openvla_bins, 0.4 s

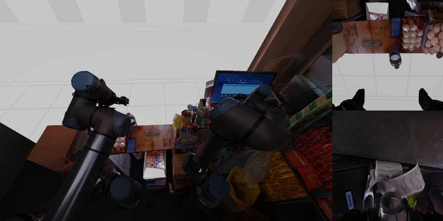R 567 13 1040, -3 44 90, -100 3 -4, 38. L -271 -36 733, 0 19 98, -100 2 -1, 87. Camera 1161, 1 -64 -77

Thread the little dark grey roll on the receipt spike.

128 128 128 129 128 128 152 128 128 128 128 128 128 255
